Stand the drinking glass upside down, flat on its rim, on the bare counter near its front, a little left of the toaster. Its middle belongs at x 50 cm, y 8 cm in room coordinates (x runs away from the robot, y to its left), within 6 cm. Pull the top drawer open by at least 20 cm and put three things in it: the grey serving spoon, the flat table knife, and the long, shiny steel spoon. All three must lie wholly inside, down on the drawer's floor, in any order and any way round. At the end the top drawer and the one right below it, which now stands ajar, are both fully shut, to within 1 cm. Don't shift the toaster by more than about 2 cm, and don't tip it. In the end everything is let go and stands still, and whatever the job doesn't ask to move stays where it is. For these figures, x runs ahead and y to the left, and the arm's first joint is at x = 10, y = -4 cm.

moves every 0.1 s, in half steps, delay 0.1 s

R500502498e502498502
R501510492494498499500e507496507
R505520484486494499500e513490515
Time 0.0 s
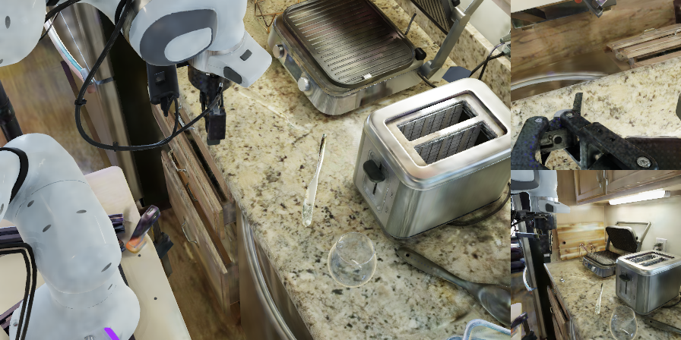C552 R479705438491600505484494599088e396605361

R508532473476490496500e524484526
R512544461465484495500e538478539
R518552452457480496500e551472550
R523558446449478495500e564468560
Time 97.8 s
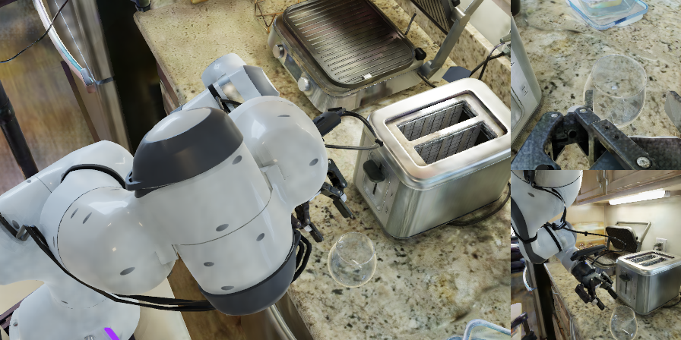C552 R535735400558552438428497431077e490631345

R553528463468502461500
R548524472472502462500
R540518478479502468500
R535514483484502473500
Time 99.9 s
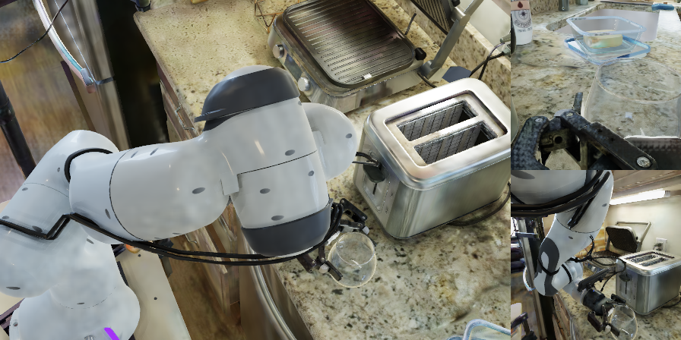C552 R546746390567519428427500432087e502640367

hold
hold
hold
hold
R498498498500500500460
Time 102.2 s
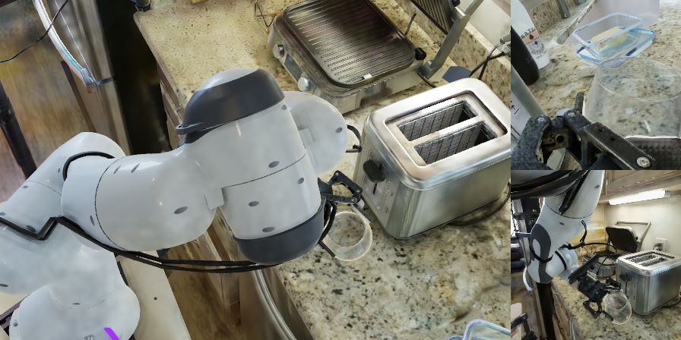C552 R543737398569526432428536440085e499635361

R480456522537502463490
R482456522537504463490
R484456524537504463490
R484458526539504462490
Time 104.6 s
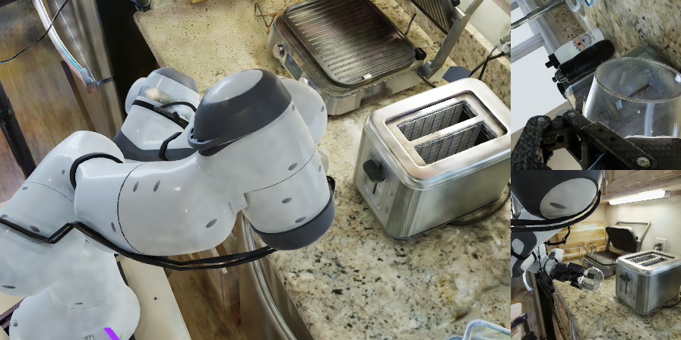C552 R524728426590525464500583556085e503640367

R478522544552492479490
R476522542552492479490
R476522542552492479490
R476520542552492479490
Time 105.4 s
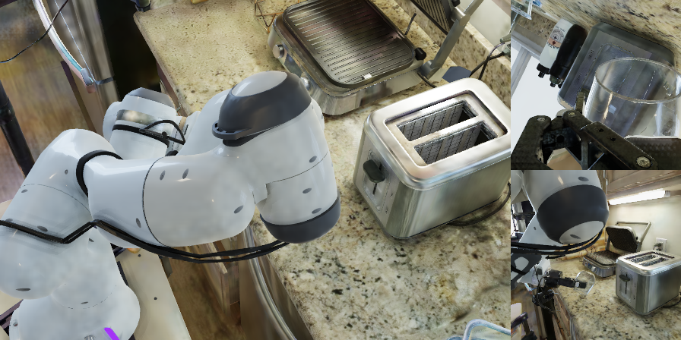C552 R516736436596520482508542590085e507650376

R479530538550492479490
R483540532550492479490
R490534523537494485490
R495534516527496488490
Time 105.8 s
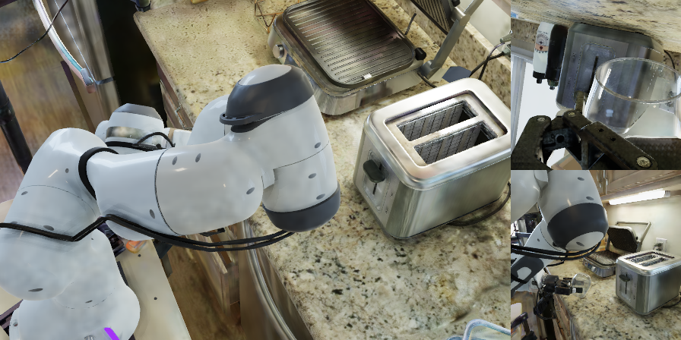C552 R513741440599513492506515599085e509656384

R499530514521496490490
R503526512519496490490
R503524510517496490490
R503520510515498491490
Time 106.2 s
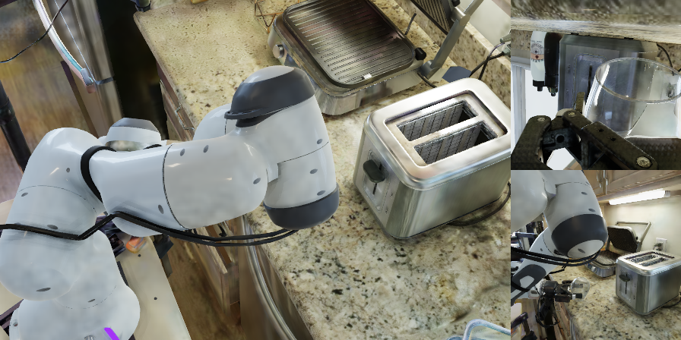C552 R512745440599511495504506600085e509660388

R501518510509498493490
R501518512506498495490
R501520512
R501516510
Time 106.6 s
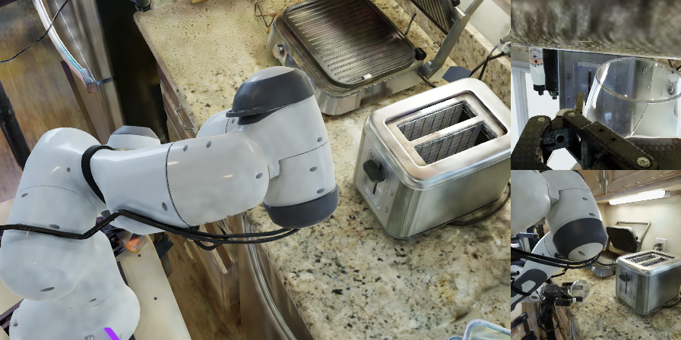C552 R512748440600509497503501600085e510662390

R503512510
R501506510
R503502510
R501502510
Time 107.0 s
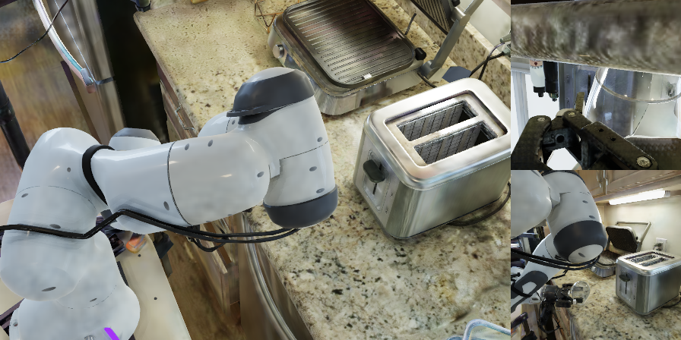C552 R512749441600509497503501600085e510663391

R501502508
R501502506
R500502504
hold
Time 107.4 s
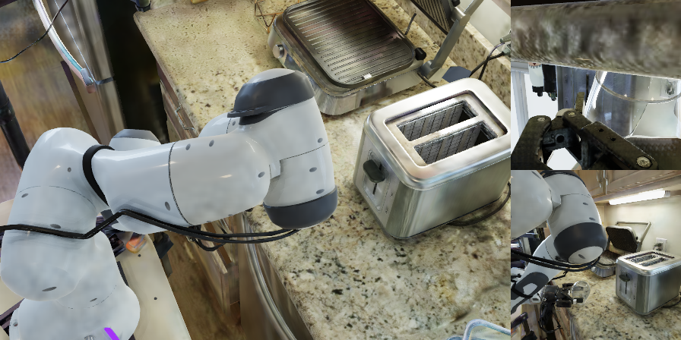C552 R512749441600508497503499600085e510664391

hold
hold
hold
hold
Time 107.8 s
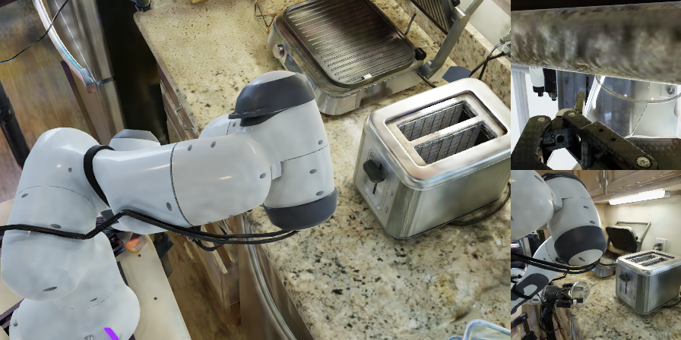C552 R512750442600508497503499600085e510666391

hold
hold
hold
R500498500500500500514
R500500500
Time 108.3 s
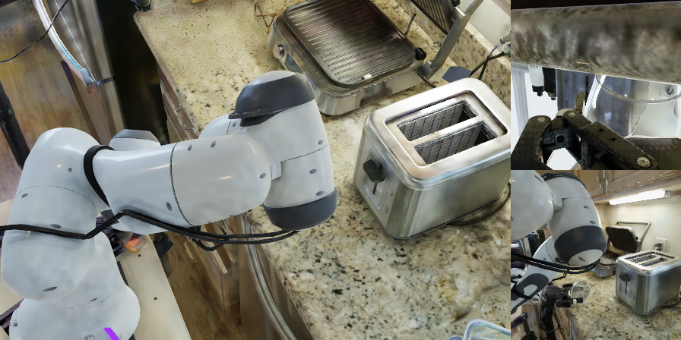C552 R512750442600508497503500600085e510666391

hold
hold
R498502500502500518500
R496500500501500534500
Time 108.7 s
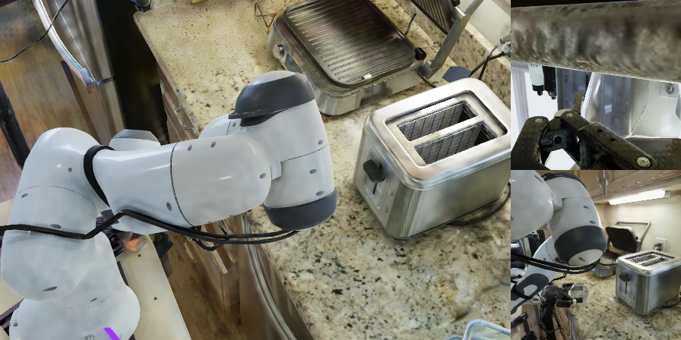C552 R512749442600507497503500600088e510665390

R488498499501500550500
R485492487501502558500
R466484475501504552500
R449480470500506542500
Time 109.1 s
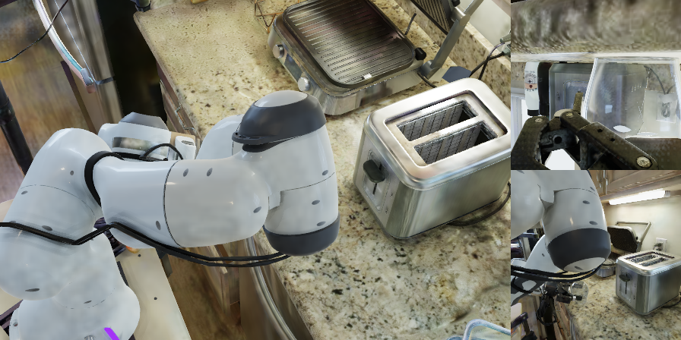C552 R511750445596528497503499600088e511663378

R428476476498510524500
R417480490499512512500
R420484499500514504500
R426492507502518502500
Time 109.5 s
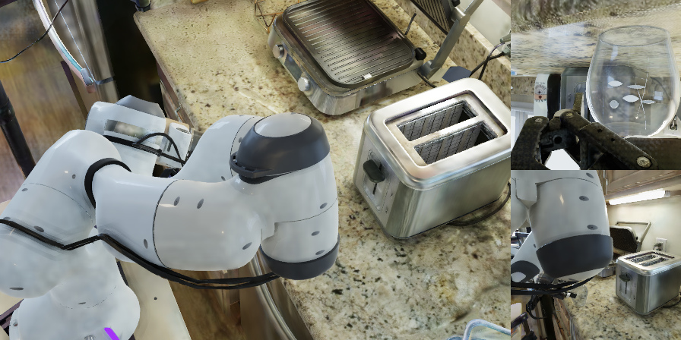C552 R505744442593537494506501600088e510662370

R436498506502522500500
R450502507502524502500
R460504506502522502500
R468506503502520502500
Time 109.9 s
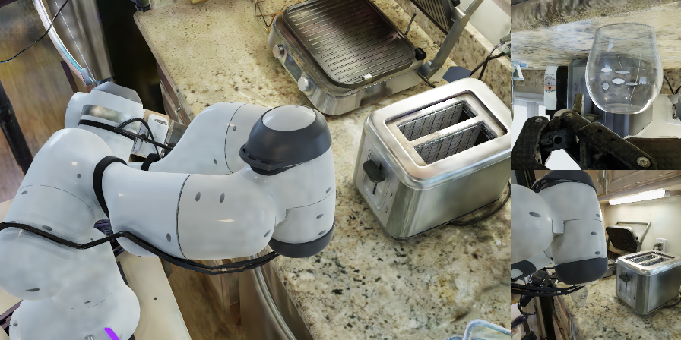C552 R497741444594534489512501599088e512671382

R472506497502520502500
R471504495502520502500
R472502497502518502500
R472502497502516504500
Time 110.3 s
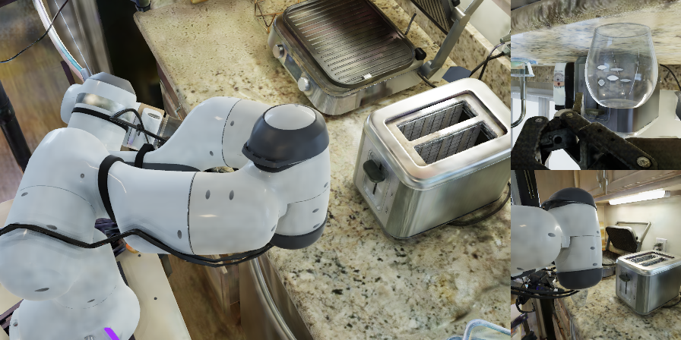C552 R495740445593531483518500598088e511678389

R476506496500512504500
R481508494501510506500
R485508491503508506500
R487508489503508506500
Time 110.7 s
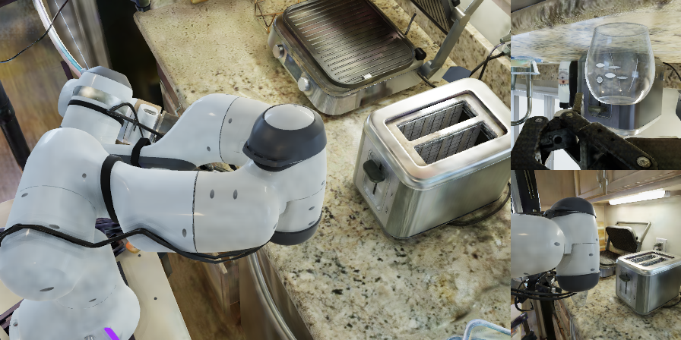C552 R493740446593531481520501598088e510682392

R487506489503508506500
R489506491502506504500
R491506495
R494506497
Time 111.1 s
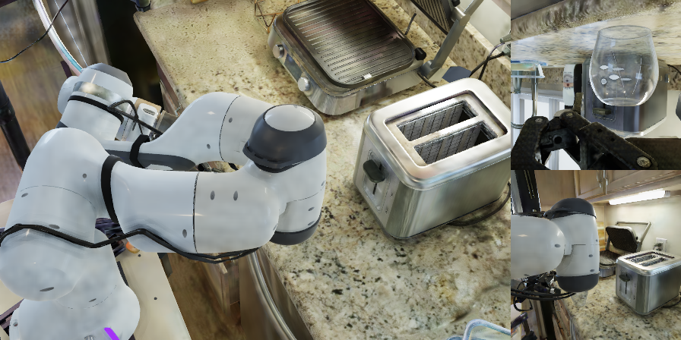C552 R492740445592533478523500597088e510682393

R496504498
hold
hold
hold
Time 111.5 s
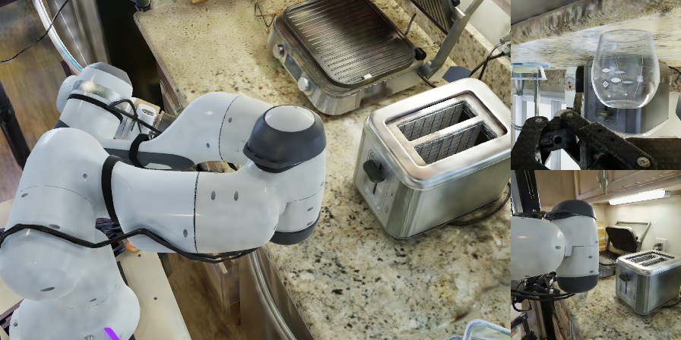C552 R491741445592533478524500597088e510683393

hold
hold
hold
hold
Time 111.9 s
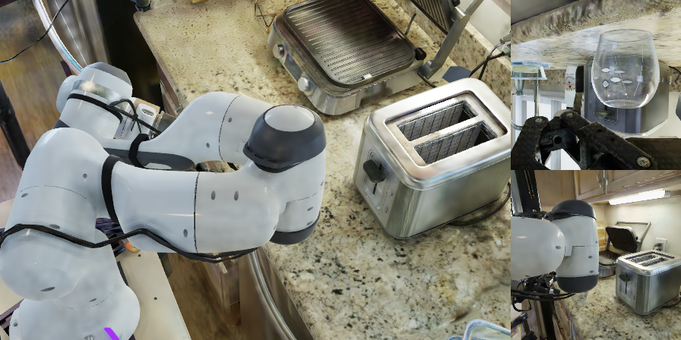C552 R491741445592533478524500597088e510683393

hold
hold
hold
hold
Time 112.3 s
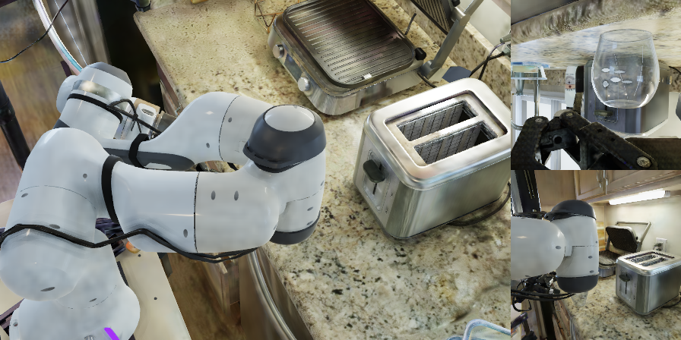C552 R491741445592533478524500597088e510683393

hold
hold
hold
hold
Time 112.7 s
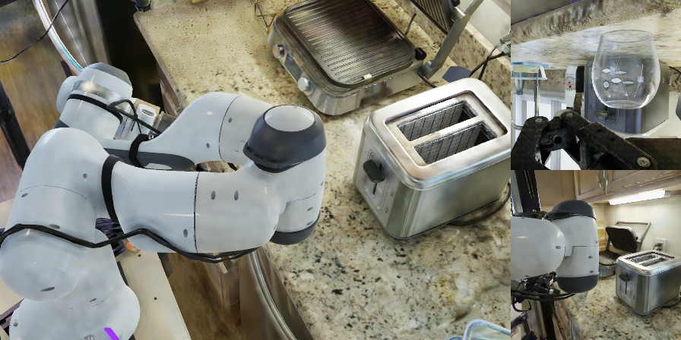C552 R491741444592533478524500597088e510683393

done
